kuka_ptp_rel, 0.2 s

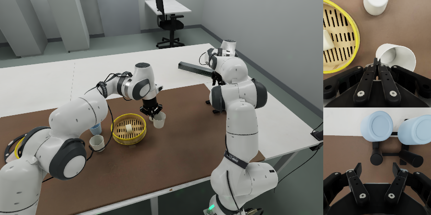R joints -9 36 -22 -72 15 105 59, 670 -685 144, 1 0 -100, -100 -3 -1, 70. L joints -50 38 -4 -65 -2 105 -36, 490 -165 160, -3 -10 -99, -22 -97 11, 3. Camera -213 -11 897, 71 -21 -68, -28 -96 0

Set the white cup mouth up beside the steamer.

R: PTP_REL {A1 0.00, A2 0.00, A3 0.00, A4 0.00, A5 -0.01, A6 0.00, A7 0.06}
L: PTP_REL {A1 0.07, A2 -0.28, A3 -0.09, A4 -0.86, A5 -0.14, A6 0.74, A7 0.06}
L: GRIP(0.1)
